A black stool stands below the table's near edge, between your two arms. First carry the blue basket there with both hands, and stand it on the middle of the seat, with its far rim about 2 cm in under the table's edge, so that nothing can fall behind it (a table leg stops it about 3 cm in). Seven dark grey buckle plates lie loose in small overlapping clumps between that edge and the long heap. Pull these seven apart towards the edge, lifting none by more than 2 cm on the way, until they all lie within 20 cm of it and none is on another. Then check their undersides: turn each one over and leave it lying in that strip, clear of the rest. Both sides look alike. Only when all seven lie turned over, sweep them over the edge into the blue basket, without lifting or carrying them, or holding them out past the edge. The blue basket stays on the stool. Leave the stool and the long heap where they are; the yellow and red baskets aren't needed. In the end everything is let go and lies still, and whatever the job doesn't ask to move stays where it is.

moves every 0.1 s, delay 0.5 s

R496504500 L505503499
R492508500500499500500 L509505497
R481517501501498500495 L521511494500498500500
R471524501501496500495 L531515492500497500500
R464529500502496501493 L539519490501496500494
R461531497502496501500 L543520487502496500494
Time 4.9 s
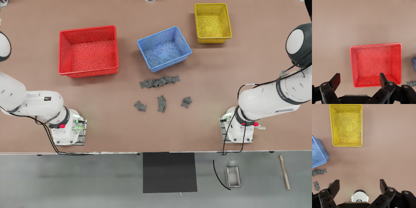C573 R632657441502599488600499508086e628611334 L360668444501600501600499508086e364612325

R461531495502497501500 L542519484502496500495
R461530493502497501500 L540518481502495500500
R461528492503497501500 L539517480502495500500
R461527492503497502500 L539517481502495500500
R470519491503499502500 L530512484502496500500
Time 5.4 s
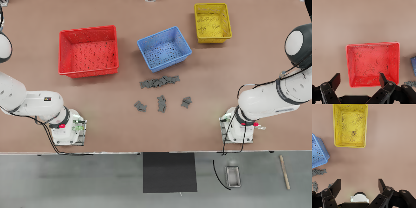C573 R623666444502599489599499514079e627611334 L370674443501600499599499510079e365612325

R470519490503499502494 L531513485502496500500
R469520491503499502494 L532514485502496500500
R464524492503498502494 L536516484502495500500
R470519491502499502500 L530512486502496499500
R468520492502499502500 L531512485502496499494
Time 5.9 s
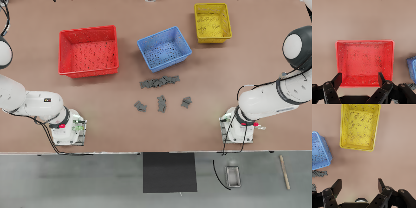C573 R609679444504599490598499521079e625611334 L385682439500600499599500515080e368611322

R467521494502498503500 L532513485502496499494
R464525495502498503500 L537515484502495499494
R469521496501499503500 L531511486502496499500
R468523497501499502494 L532512486502496499500
R465525499501499502494 L533513486502496499500
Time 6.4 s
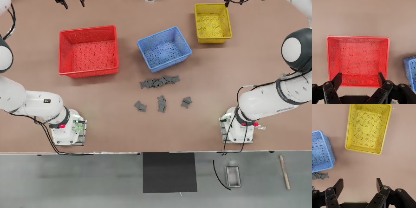C573 R599688444504600492597498525073e624611333 L397689436500600499598501518079e369611320

R461529501501498503495 L537516486502495499500
R468524500 L531513488501496499500
R467525501501499502500 L532514488501496499500
R466526501501499502500 L533516490501496499500
R462529501501498502500 L538519490501496499500
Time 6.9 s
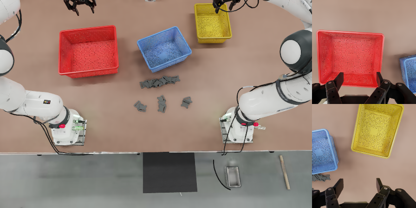C573 R588697443503600494595498530067e622611334 L409695432499600499598501522073e371611320

R469523500 L532516493501496499500
R468525501501498501495 L534518493500496499494
R468526502501498501495 L535519494500496499494
R465528503502497501495 L539521493501496500494
R472523502 L532517495501497500500
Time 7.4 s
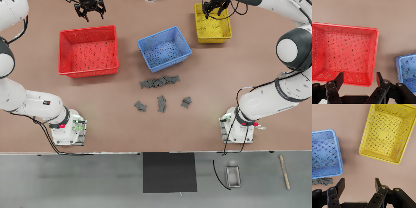C573 R578706443502600496594499534067e620612337 L419700427499600500597501526073e372611319

R471525503502498500500 L534518494501497500500
R471527503502498499500 L534519495501496501500
R468530504502498499500 L538521494502496501500
R476523504502498499500 L529516497502497501500
R478524505 L531517497502497502500
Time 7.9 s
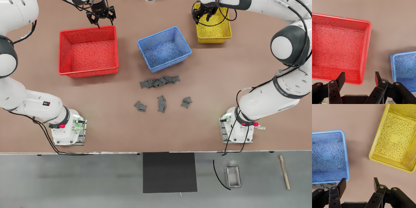C573 R564717442500600496592501539062e616614343 L434708423500600499595500530067e375612323

R481524507502499499500 L532518498502497502500
R480526507503499498500 L538520497502496502500
R483520507502499498500 L531515500502497501500
R485521506 L534515500501497501494
R488521507502500499500 L536516500501497501494
